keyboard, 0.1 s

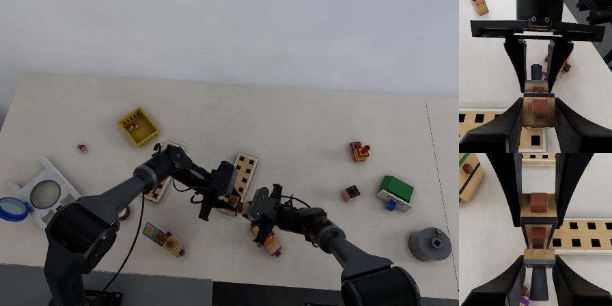R 61 899 204, -65 72 26, 36 -1 93, 31. L 14 862 220, 67 70 -26, -36 0 -93, 31. Camera 966, 0 92 39, 100 0 0

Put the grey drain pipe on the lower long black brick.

R> x31 L> x31
